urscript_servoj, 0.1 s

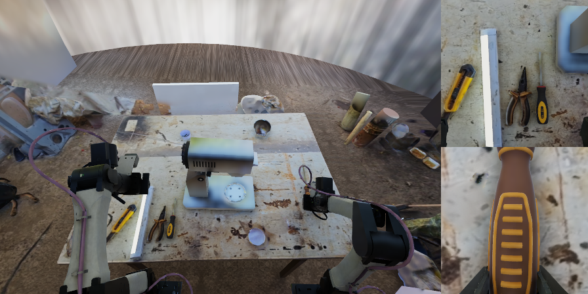R joints -6 100 45 -9 1 2, 358 -352 24, 43 -6 -90, -15 -99 0, 28. L joints 14 75 90 -78 6 10, 276 359 313, 46 0 -89, 3 -100 1, 90. Camera -86 46 924, 66 2 -75, 2 -100 -1
servoj([-0.1099, 1.7536, 0.7811, -0.1508, 0.0129, 0.0317]) # right
rq_move(175) # right
servoj([0.2402, 1.3006, 1.5654, -1.3641, 0.1091, 0.1792]) # left
rq_move(0) # left

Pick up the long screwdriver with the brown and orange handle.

servoj([-0.1132, 1.7177, 0.9477, -0.3235, 0.0172, -0.0240]) # right
rq_move(255) # right
